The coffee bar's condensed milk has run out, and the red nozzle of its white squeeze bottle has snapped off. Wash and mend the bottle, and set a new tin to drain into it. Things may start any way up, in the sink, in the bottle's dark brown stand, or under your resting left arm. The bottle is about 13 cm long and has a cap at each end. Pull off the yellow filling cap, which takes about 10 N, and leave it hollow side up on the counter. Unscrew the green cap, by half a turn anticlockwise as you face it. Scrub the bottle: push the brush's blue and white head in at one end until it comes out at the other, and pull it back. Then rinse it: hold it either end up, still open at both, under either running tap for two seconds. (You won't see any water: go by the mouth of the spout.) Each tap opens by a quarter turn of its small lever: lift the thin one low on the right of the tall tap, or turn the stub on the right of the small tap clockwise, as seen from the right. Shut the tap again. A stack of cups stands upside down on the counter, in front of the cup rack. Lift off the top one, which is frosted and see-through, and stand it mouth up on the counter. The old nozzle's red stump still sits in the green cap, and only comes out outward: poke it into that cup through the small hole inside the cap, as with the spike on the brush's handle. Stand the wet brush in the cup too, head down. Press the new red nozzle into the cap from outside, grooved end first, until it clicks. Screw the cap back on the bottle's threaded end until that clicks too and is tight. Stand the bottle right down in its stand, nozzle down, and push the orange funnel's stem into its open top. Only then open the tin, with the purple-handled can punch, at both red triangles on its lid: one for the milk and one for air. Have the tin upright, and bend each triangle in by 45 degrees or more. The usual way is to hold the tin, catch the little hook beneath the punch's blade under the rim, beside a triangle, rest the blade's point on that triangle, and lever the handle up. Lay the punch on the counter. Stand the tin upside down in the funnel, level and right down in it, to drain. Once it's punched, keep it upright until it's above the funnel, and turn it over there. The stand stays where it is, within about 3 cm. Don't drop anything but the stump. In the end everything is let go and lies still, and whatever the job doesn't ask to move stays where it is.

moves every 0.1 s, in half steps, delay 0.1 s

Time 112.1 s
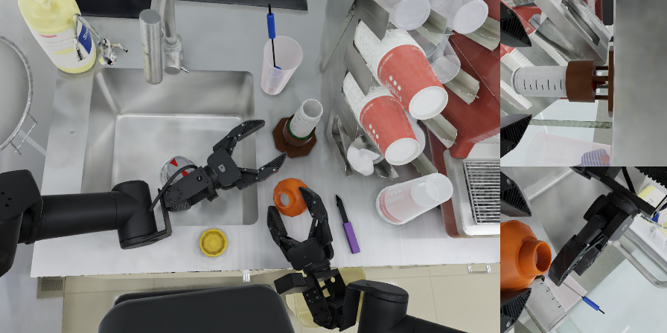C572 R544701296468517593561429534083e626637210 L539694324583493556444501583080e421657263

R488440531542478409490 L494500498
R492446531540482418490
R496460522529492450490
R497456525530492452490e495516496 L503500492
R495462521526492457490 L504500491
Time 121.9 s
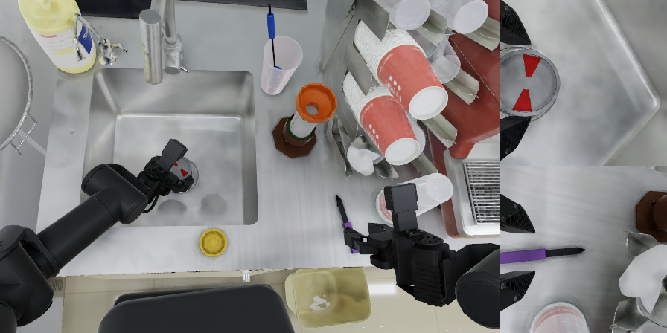C572 R584703276494593536598500518046e625581208 L481782329527585545583504444078e427673246

L506498502501500498460
L506498502500500500460
L504498501500500500460
L504498501
L504498501
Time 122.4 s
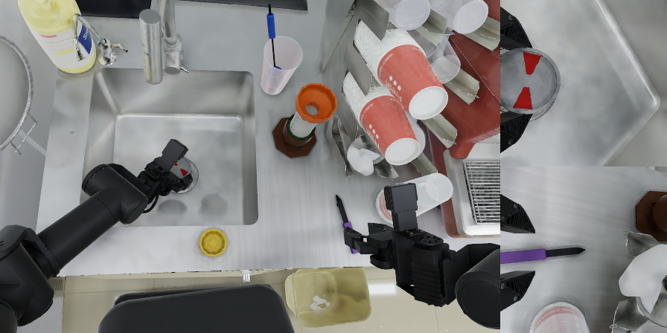C572 R584703276494593536598500518046e625581208 L481782329527585545583504444072e427673246

L504498501
L504498501
L504498501
L504498501
L504498501
L504498501
L504498501
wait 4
L499470502
L499440502
L499400504
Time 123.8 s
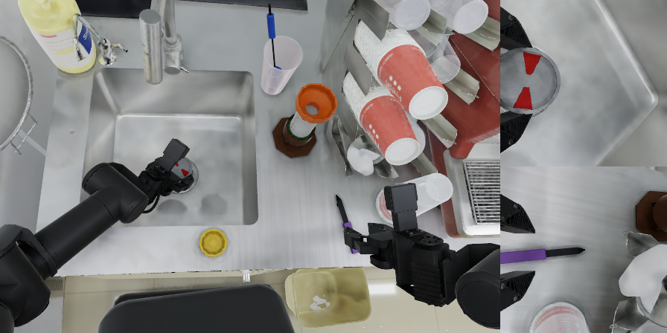C572 R584703276494593536598500518046e625581208 L482778328527585545582504444072e425672246

L502376504501502498490
L512364501504506495490
L515366496505508494490
L523372485503512490490
L529372481503514490490e470486493
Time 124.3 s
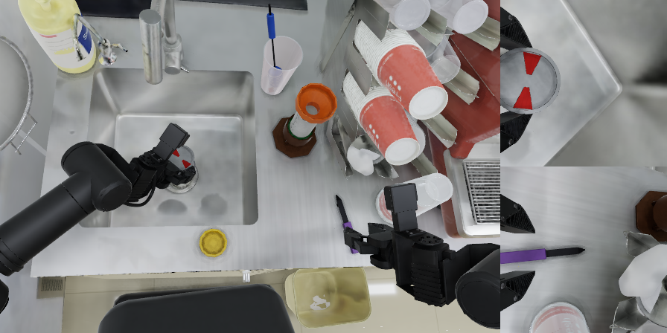C572 R584703276494593536598500518046e625581208 L485748325532585543580501440072e411667245

L527370480504514491490e479490495
L531372478504514488490
L531382478503514490490
L536384482503514492490
L552400483504518495490
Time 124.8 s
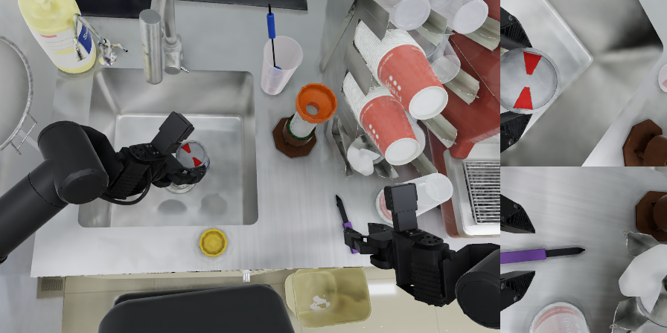C572 R584703276494593536598500518046e625581208 L493720318544581538571495430072e406664245

L567416482504520498490
L583442481503524502490e540470564
L596458481504528505490e547460574
L606484483505530511490
L621498480505532514490
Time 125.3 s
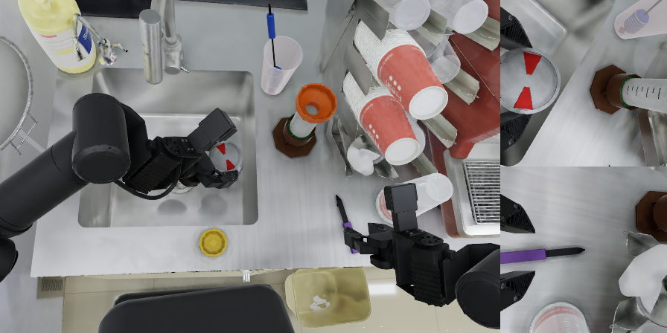C572 R584703276494593536598500518046e625581208 L514702311551581529554497416072e417658260

L620510478504530515490
L613516481503528512490e591442559
L573536491501516508490e549452538
L535554503502506507490
L506546505
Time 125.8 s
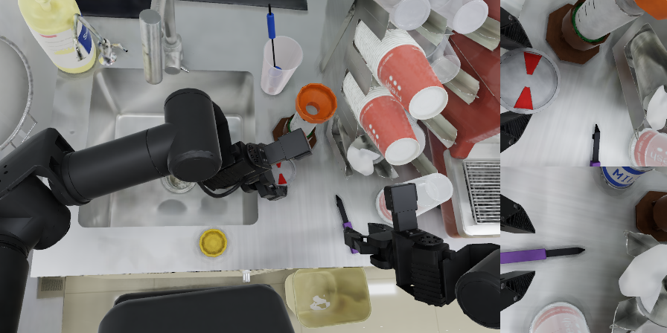C572 R584703276494593536598500518046e625581208 L540707307549585520534503406072e438649273

L503524500
L499508504e492488507
L499504502e492486507
L495502506502500501530
L495502506500498500530
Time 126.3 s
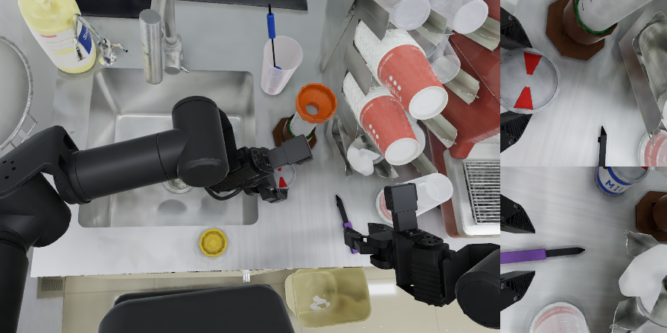C572 R584703276494593536598500518046e625581208 L542711306548585520533503406072e438647274

L495502506500498500527
L495504504500498500512
L495504504
L496504502
L496504502
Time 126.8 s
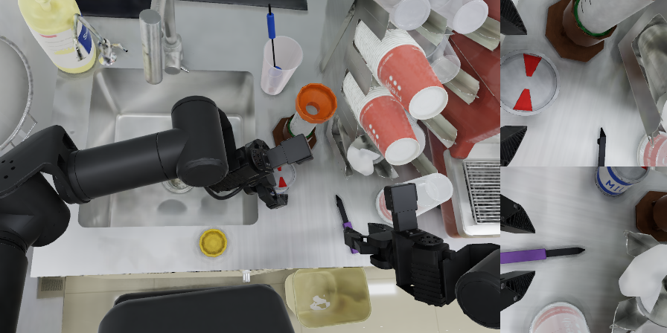C572 R584703276494593536598500518046e625581208 L542711307548585521534504406101e436648273

L496504502
L496504502
L496504502
L496502502503500485500
L497502500510500470500
L488510493512500464500
L493510485511502458500
L492510487511502458500
L491512486509500460500
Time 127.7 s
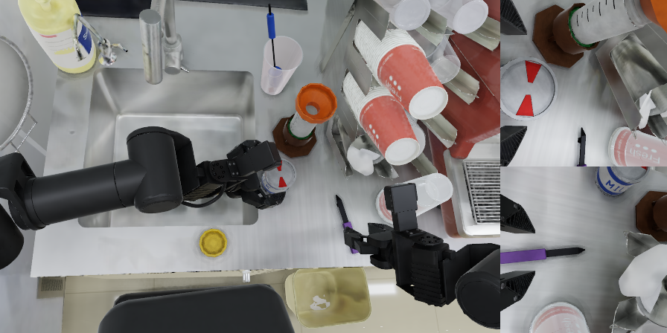C572 R584703276494593536598500518046e625581208 L542709308572563529534503406101e419655264

L489512487509500460500
L491516489509500460500
L489518492508500466500
L490518493506500472500
L491514499504498481500
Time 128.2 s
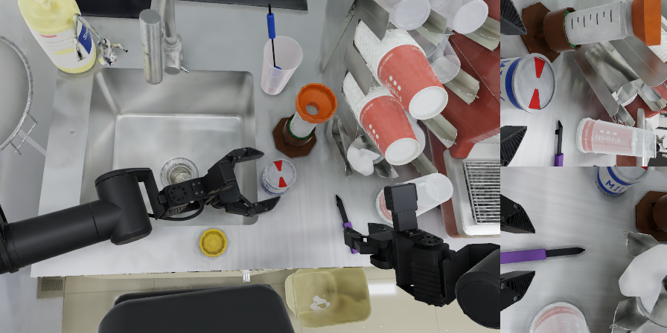C572 R584703276494593536598500518046e625581208 L541709306590529533534501406101e410664249

L496512499502498487500e511526471
L500504500501500491500e509516481
L499506502
hold
hold
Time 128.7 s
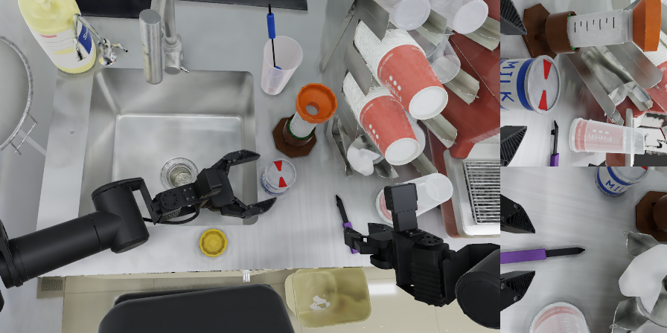C572 R584703276494593536598500518046e625581208 L540710306592520534534500406101e412668244

hold
R500520500499492502500 L513510499
R500540497499484502500 L526520499
R500562493497488500500 L524520498
R500574493497492500500 L516516502
R499556494 L508510503500500503460
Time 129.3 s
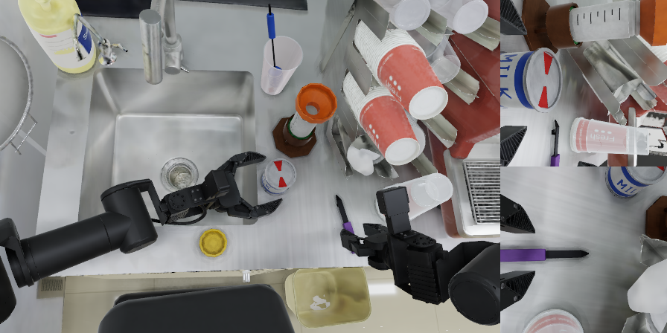C572 R585709276491593535597499526046e627585211 L544713306592520533534499406101e416670245

R498534493 L503504500500502503460
R498516499500500500460 L500502500500500500460
R500508497500500500460 L499500502500500500460
R501504498500502500464 L500502500500500500460
R500502500500502500483 L500502500500500500460
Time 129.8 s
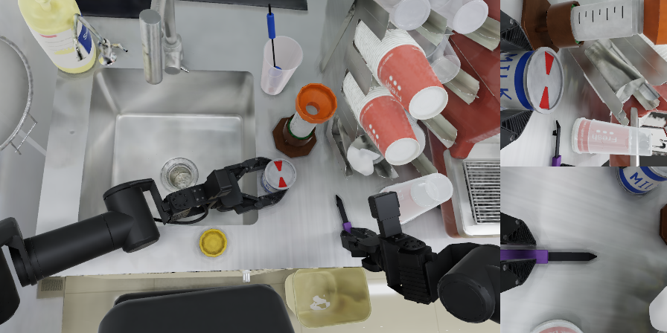C572 R584717276490593535596500528018e629592214 L545714307592521533534500406066e417670245

R501502498498500499483 L500500500500500500460
R498502499497500500483
hold
hold
hold
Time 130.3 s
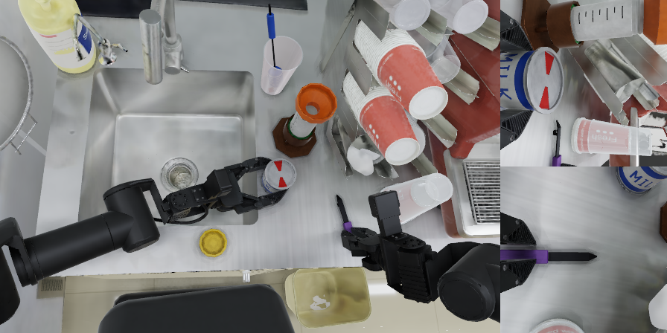C572 R585717276491594534596500527018e629592214 L545714307592521533534500406066e417670245

hold
hold
hold
R500502497500500500514
R500502497500500500512
R498502499500500500510
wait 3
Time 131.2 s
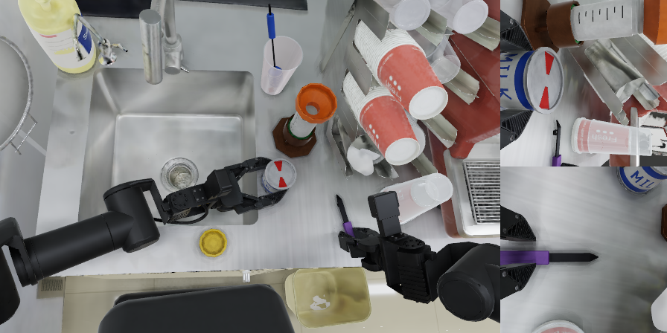C572 R584718275490594534596500527028e629592214 L545714307592521533534500406066e417670245

hold
R500506500
R500512500
R501510498500500500471
R503504500500500500471
R503502500500500500481
R501502498500500500483
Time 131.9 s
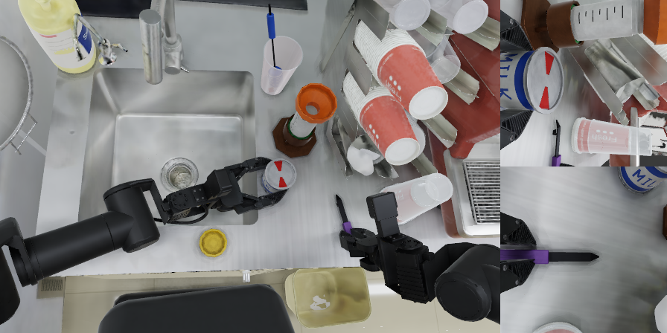C572 R584719276490593534596500527018e629593215 L545714307592521533534500406066e417670245

R501502498500500500483
R501502498500500500483
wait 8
Re495482524
Re489464546
R504504491e482458559
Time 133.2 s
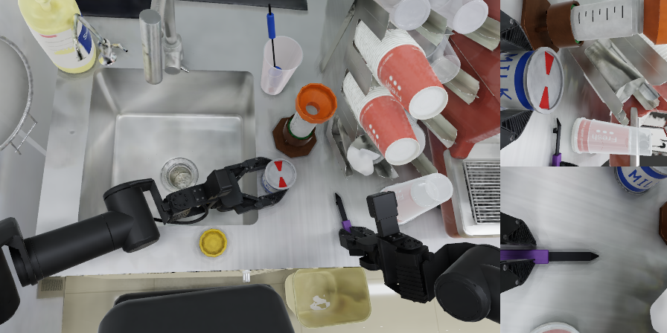C572 R584719277490593536596500527018e629592218 L545714307592521533534500406066e417670245

R504504488e480460562
R501504488e477464562
R500504490
R498504489
R499502494
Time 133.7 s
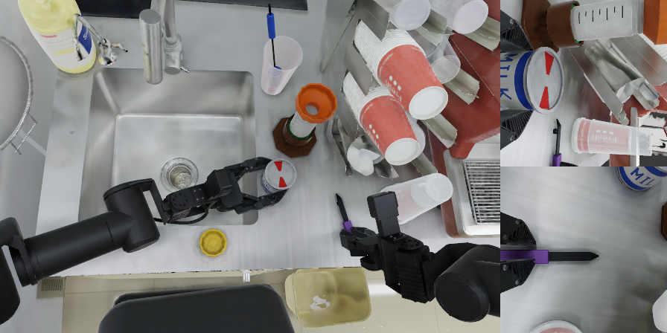C572 R585719276490593535596500527018e624583230 L545714307592521533534500406066e417670245

R499502494
R499500494
R499500494
R499502494
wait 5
R500474497 L494478501
R500446497 L487454501
R491418513504492501490 L472442512503484500490
R479406519506484502490 L459444519507470500490
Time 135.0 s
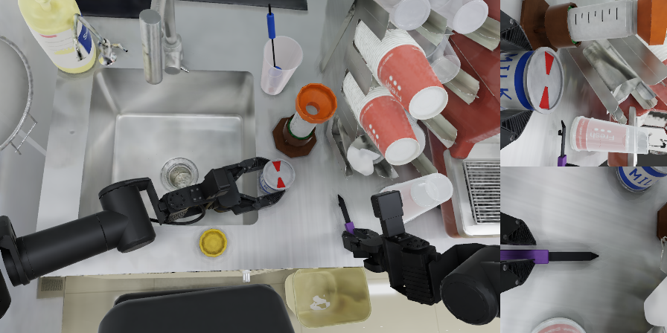C572 R584712275489594534596501528018e621576230 L542710307591522536536500407066e413669244

R448424537512466507490 L451466513506460502490
R422446552517450510490 L447482516506452502490
R404462556521442513490 L446490513504450501490
R402468563522438514490 L446494513504450501490e509530447
R398474559519438514490 L447494516506448502490e521534448
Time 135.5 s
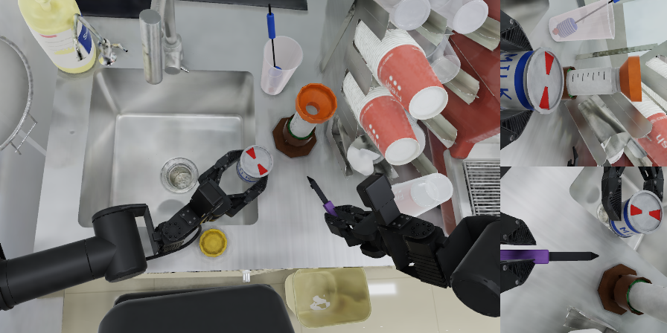C572 R565697285467587536577503564018e616567229 L527705313567522571571507430066e408670236

R399474560519438514490 L447494516504448501490
R417486553513458509490 L456492513504456501490
R436498547506478505490 L462492515504462501490
R443504538499488502490 L475494511503472500490
R452508535497494498490 L481496509503482500490
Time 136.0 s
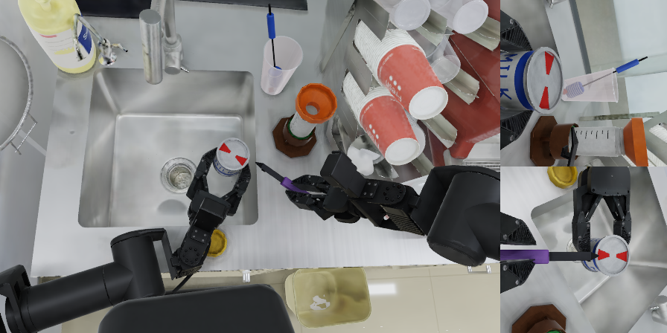C572 R544694297447580528547500588018e620578237 L514704316532519593593511465066e414677227

R472506522 L491496506503490500490
R490502507 L499496504
L502494504
L500494503
L500494503
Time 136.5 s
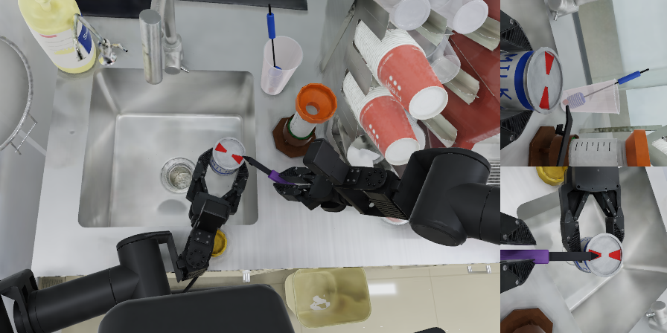C572 R539695300447581526545501589018e619581243 L512705317526519595595512471066e416678226

L500494503
L500494503
L500494503
L500494503
L500496503
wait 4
R496514499502500501490
R493528500
R492532494
R495528496
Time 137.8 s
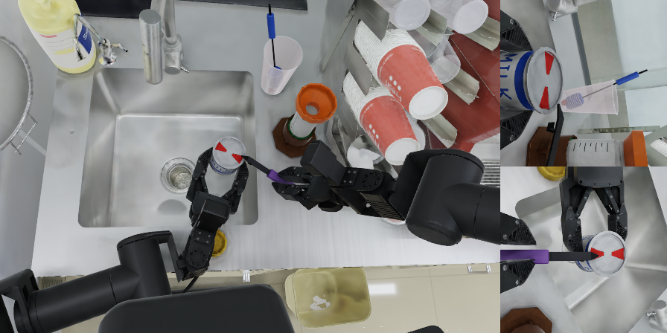C572 R539698301448581527545499589018e618583245 L512704317526518595595512472066e417678226

R497520498
R497514498
R493508500
R489506502
R485502504
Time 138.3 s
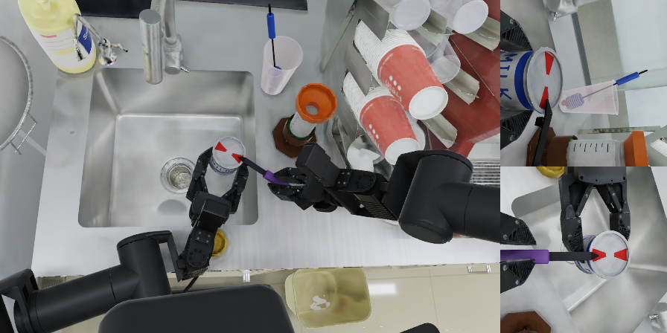C572 R537701302447580527545500589018e618585248 L512704317526518595595512472066e417678226

R482498504497502498490
R489500502
R493500500 L505500496
R495500496 L506500495
R495500496 L506500495
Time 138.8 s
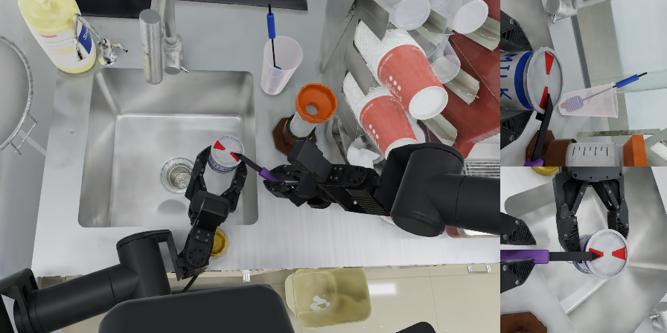C572 R535701303449582527546500589018e615584252 L511704318525518595595512473066e416678226

R495500496 L506500495
R495498496 L506500495
R495498496 L506500495
R495498496 L506500495
R495494496498498496490 L506500495
R495490496498498493490 L506500495
R496484499495498489490 L505500496
R494482498492498487490 L505502496
R493478500492498484490 L504502498
R493476500491498481490 L504500498
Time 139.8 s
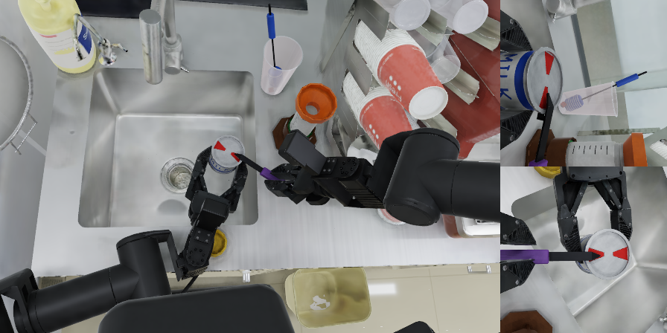C572 R536699302457588522547501588018e609577255 L512704318525518595595512472066e416678226

R493474502491496479490 L504500498
R492472504489496475490 L504502498
R489472505486496472490 L504502498
R488470506487496471490
R485470507485496469490 L501504498
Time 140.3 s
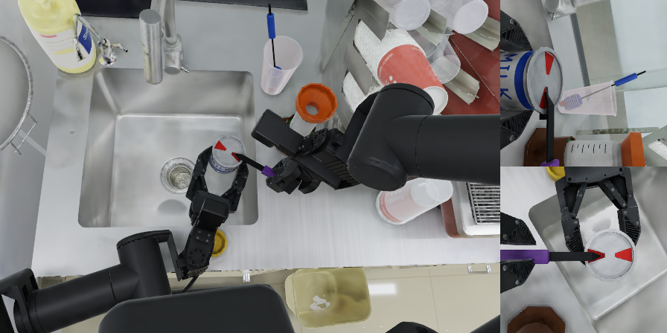C572 R536694302476596511547501588018e592565262 L512703318526518595595511472066e417678226

R482470507485496469490 L500506497
R477470511485496469490 L498506499
R475470511484498468490 L498508499
R471474513485498469490e402520530 L498510499
R467476515486498472490e416536533 L497512498
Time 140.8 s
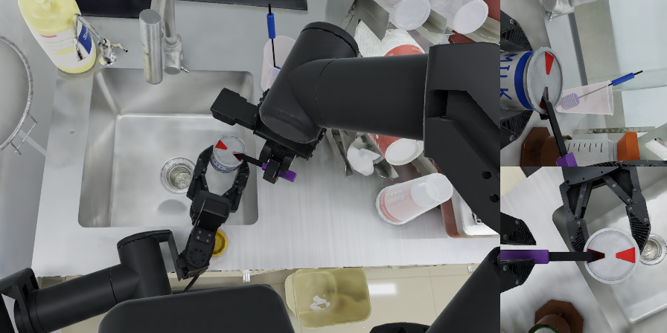C572 R535686303507600496547501588018e561557267 L513702318526517595595511472066e417678226

R463480513487498478490 L498514496
R462484515490498480490 L498516496
R466488512492498487490e482558539 L499518494
R466494510495498494490 L500520493495502504490
R471498506 L501520491495502504490
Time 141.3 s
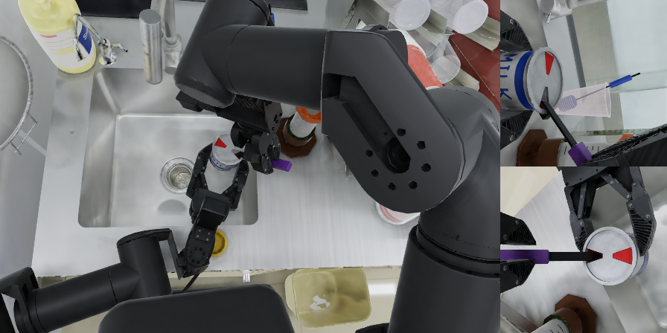C572 R532681305532593484546499589018e545568275 L512701319525516595596511473066e417678226

R475500504 L501518491
R480500503501500506490 L503516492
R482502501 L503514492
R483502503 L504514491
R483500503 L504514491
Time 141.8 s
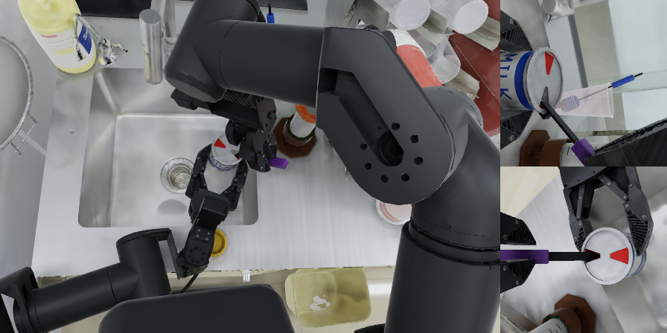C572 R531680305534593484546499589018e546571277 L512702318525517595596511473066e416678226

R483500503 L503514492
R483500503 L503514492
R497506498505498514490 L504514491
R511512495512498521490 L504514491
R520512490514500528490 L503512492
R525512489515500531490 L502510494
R519502491509502519490e593502488 L501510496
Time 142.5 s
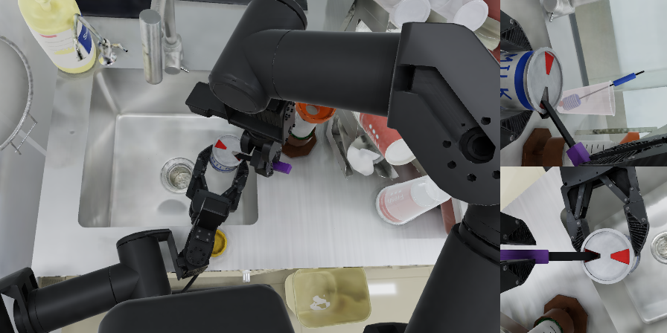C572 R533683304519598492545499589018e559567275 L512703318526518595595511472066e416678226

R509494494e541510498 L498508496
R500490497 L496506499
R505486496 L496504502
R506474495 L495502504
R509466494500498503490 L495502504
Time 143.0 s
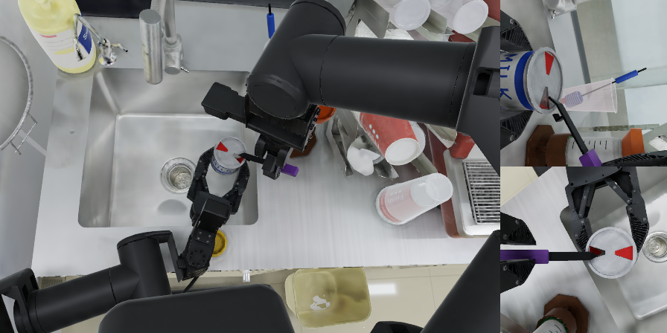C572 R535681303514599494546499589018e570567273 L513703317527519595595511471066e416678226

R507472498502500507490 L495502504
R505480496502500507490 L495502504
R502486507501478508490 L495502504
R501486518503456512490 L496502502
R496490522501446518490 L509502474500510500490
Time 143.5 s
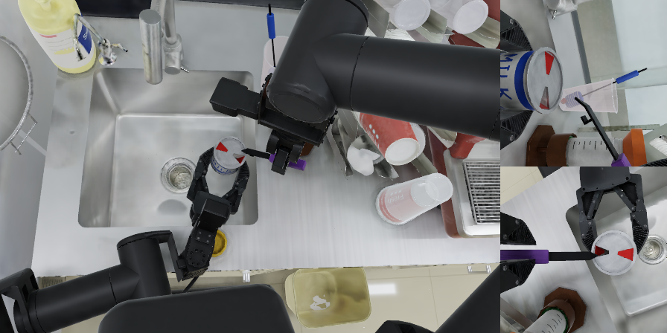C572 R537675304511599497539498592018e577565270 L513704317527519595595511471066e416678226

R497492510499454514490e556508477 L510500473500512500490
R497490515501448516490e558502465 L516502457500516500490
R505490514502456511490 L511500471501512498490
R508494513498444513490 L516502457498516499490
R499492522497420518490 L525500442498524499490
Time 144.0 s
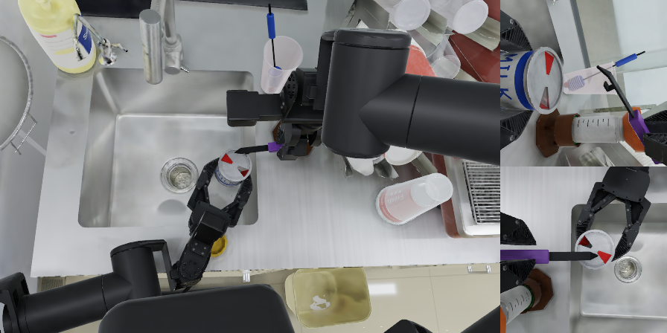C572 R535671311496600501488498599018e594569264 L516704309537519591591511460066e412676225

R503500512491416516490 L532502429498530499490
R501508508486418509490 L529502430498528499490
R493520500480418503490e467528548 L528500431501528498490e476490482
R486528492478420499490e437530566 L529498430500528497490e479490482
R477534483478418496490 L526504430498526499490
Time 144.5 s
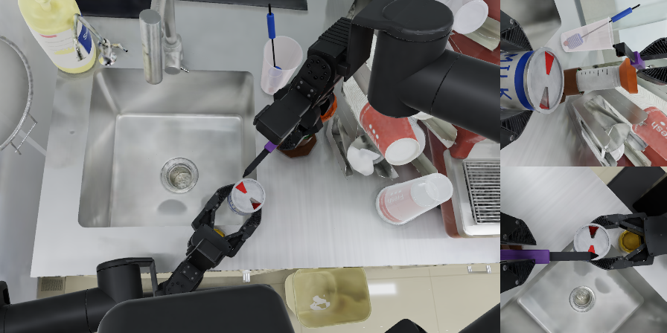C572 R533671313491598483420503561018e596577267 L524705292560519578578510438066e405673222

R469540478475416497490 L529500430498528499490
R454546469474414501490 L526502437498524499490
R443552463475412507490 L521498448500520497490
R437556457476416510490 L515498462500516497490
R436558456477422511490e368598535 L509498477500510500490
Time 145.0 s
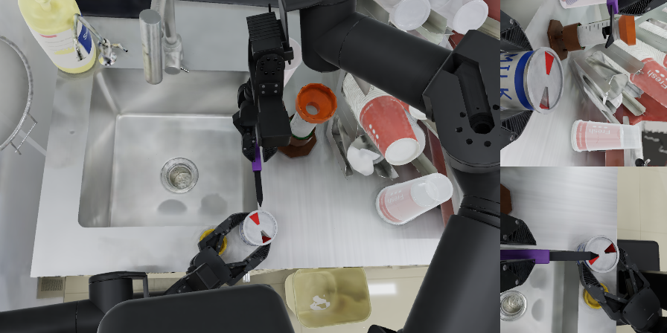C572 R523680305512593464402507483018e573593284 L531706276575519563563508423066e402671221

R459558465485454507490e417574516 L503498490
R487560481494482501490 L501498496
R504534491
R499512494
hold
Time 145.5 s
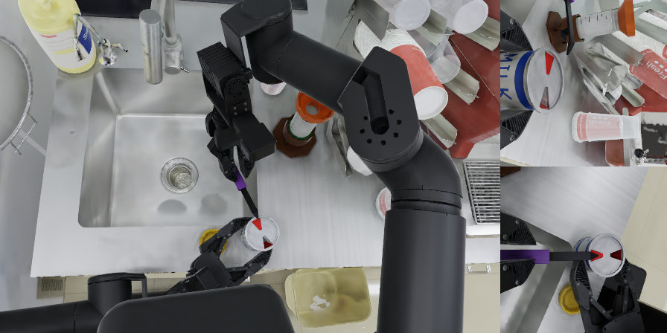C572 R516691299519590461411500455018e557608288 L532705274577519561560508421066e401671221

hold
hold
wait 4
R501510496
R503520492497500500490
R502526494
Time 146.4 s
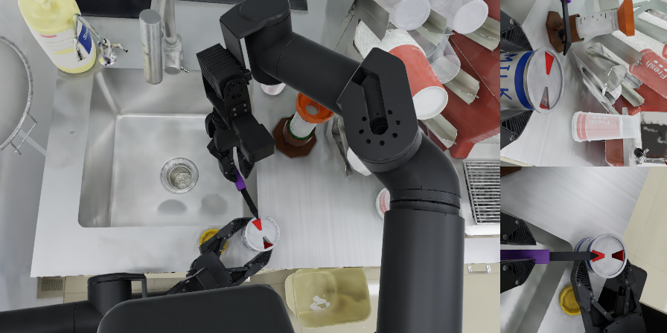C572 R516692299520590462411500455018e557608288 L532705274577519561560508421066e401671221

R500528500
R497520500
R498512499
R503506492
R507504488 L502496501
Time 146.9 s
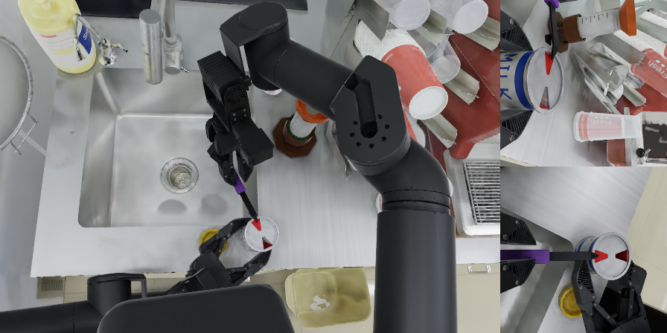C572 R516697299519590460411499455018e556613288 L532706274577520561560508421066e401671221

R510500483503500500490 L502496501
R513496482504502501490e550488497
R509496487e537496497 L500496503
R505500494 L499498504
R502504494 L496500505
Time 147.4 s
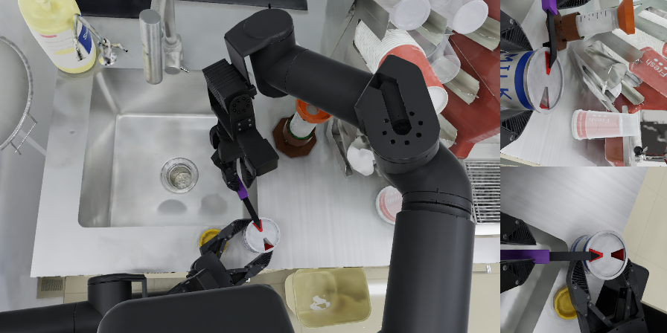C572 R518697296519591462410500456018e564610288 L532705273578519560560508420066e401671221

R502502494 L496500505
R502502494 L496500505
R502502494 L496500505
R504502495 L497500508
R504502495 L497500508
R504498495503498502490 L497500508
R503494492506498505490 L497500508
R505488494510498507490 L497498508
R505484494512500507490 L497498508
R506482492516500509490 L496498509
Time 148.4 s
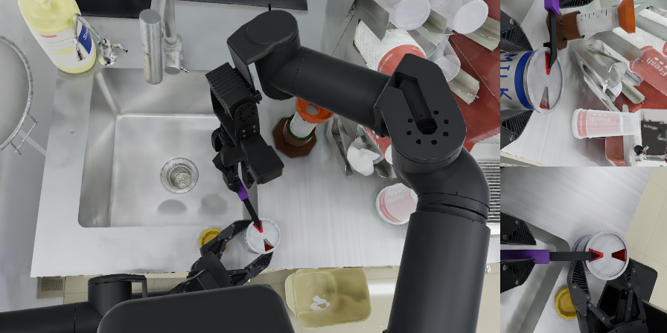C572 R518695295516593468410500455018e570608287 L533705273578520560560507420066e401671221

R504480491519498511490 L496500509
R505478489523498512490 L496500509
R505476489525498513490 L496500509
R507474488527498514490 L496498509
R508474486528498516490 L496500509
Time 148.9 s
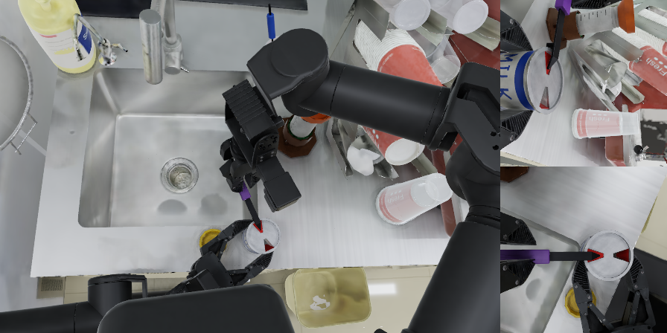C572 R518690295505599488410500455018e586602281 L533705273578519560560508420066e401671221

R507474483531498518490 L494500508
R509474481533500516490 L494502508
R511474478533500516490e575492441 L494502508
R510476475533498516490e572496436 L494504508
R513480472531498515490 L495504506
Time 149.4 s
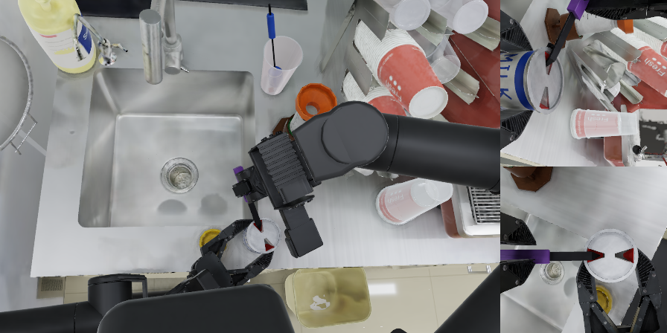C572 R520684292490598519410500456018e605600269 L533705273578519560560508420066e401671221

R514482471530498517490 L495506506
R512490474521500513490 L492508507
R509496477510500507490 L492508507
R507500480506498505490 L491510509
R507502480508500503490 L491512509
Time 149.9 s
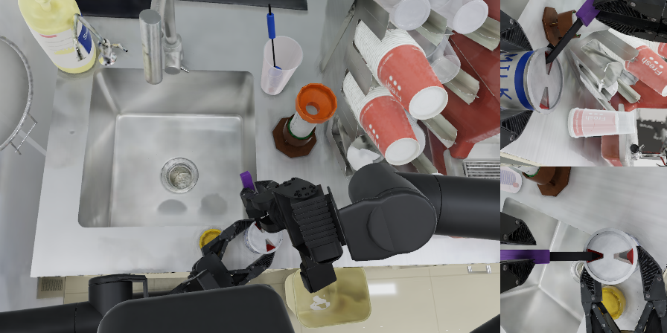C572 R522680289480590539411499455018e617603256 L533704273578518560559507420066e401671221

R506502482506500502490 L490512510
R506502482503498502490 L490512510
R506502482505498504490 L490512510
R506504482 L490512510
R505506484 L490512510
